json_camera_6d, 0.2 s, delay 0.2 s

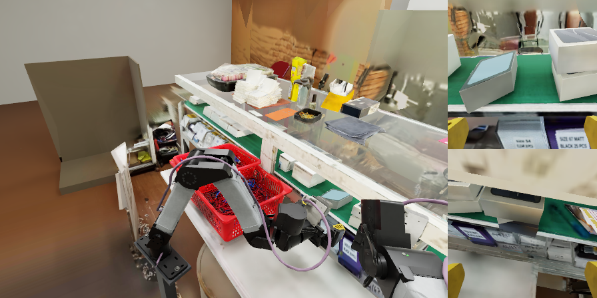R 378 226 544, 67 23 71, 65 29 -70, 94. L 306 205 754, 83 -20 51, 54 44 -71, 90. Camera 579, 0 -87 -49
{"right": {"position": [0.378, 0.226, 0.544], "rotation": [0.365, -0.930, -0.046, 0.650, 0.290, -0.702], "gripper": 0.094}, "left": {"position": [0.306, 0.205, 0.754], "rotation": [0.084, -0.873, -0.480, 0.545, 0.444, -0.711], "gripper": 0.090}}

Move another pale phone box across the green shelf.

{"right": {"position": [0.382, 0.219, 0.554], "rotation": [0.217, -0.930, -0.295, 0.564, 0.366, -0.740], "gripper": 0.094}, "left": {"position": [0.288, 0.188, 0.783], "rotation": [0.089, -0.891, -0.446, 0.605, 0.404, -0.686], "gripper": 0.091}}
